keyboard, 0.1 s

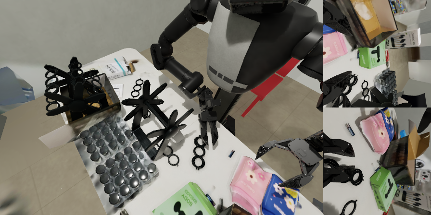R 249 708 271, 8 48 -87, -100 0 -10, 23. L 368 557 103, -72 57 -38, -45 3 89, 92. Camera 786, 0 82 57, 100 0 0

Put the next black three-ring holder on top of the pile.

-
